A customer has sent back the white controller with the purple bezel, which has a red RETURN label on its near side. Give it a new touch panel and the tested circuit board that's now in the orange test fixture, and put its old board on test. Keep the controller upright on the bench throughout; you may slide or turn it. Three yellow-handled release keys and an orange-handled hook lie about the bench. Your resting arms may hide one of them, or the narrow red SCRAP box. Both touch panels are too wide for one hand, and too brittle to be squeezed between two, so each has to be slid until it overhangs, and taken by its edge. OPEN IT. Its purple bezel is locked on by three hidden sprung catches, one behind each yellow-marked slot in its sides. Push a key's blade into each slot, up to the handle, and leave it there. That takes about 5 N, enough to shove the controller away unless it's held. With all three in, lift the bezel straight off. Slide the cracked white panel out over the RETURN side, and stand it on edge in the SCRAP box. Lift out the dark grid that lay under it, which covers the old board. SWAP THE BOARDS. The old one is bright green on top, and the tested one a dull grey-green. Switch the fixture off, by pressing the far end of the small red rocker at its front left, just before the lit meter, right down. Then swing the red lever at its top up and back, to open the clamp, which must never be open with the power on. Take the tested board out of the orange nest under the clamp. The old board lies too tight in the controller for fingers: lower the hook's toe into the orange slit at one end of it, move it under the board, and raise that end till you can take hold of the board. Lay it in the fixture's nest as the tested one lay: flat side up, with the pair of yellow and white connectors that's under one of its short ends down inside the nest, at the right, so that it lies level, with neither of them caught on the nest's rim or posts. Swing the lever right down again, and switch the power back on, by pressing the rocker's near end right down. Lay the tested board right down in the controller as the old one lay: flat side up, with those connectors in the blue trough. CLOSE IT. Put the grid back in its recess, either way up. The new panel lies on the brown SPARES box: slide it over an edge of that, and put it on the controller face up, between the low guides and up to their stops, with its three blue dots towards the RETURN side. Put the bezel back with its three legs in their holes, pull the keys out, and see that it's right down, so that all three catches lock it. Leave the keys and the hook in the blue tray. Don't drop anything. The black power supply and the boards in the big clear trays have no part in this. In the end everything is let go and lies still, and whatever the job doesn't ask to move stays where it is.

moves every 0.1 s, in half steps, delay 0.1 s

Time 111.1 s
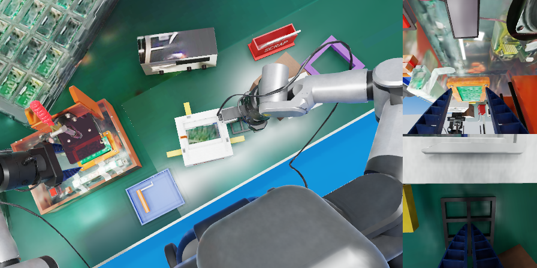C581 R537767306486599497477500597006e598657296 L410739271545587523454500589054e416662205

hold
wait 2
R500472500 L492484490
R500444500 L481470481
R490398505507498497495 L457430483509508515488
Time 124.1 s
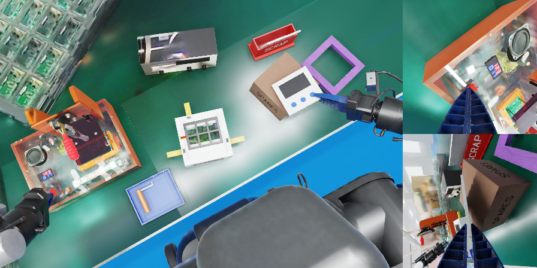C581 R583730316418543539539590481005e637644258 L393743245502591542503458591000e423670160

R498476499501498498495
R498492499e504492493
hold
R496498502
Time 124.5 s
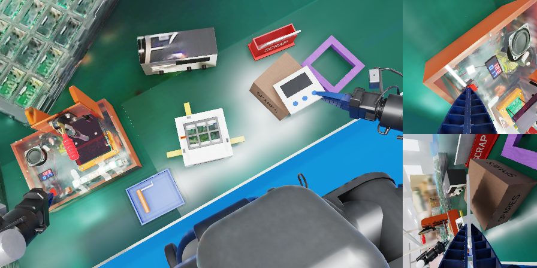C581 R583728316419544538540590482005e637639258 L393743245502591542503458591000e423670160

hold
hold
hold
hold
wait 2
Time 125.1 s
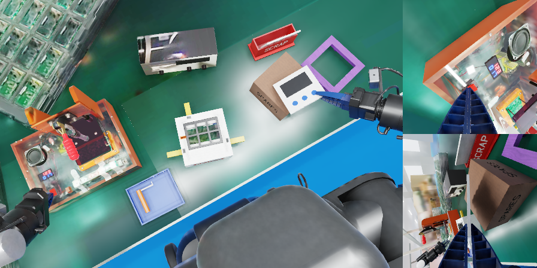C581 R583727316418544538540590482005e638641255 L393743245502591542503458591000e423670160

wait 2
R475498483503510507495
R451498465509520512495
R423504434508518517495
R407506422508514517495
R398504421507510519495
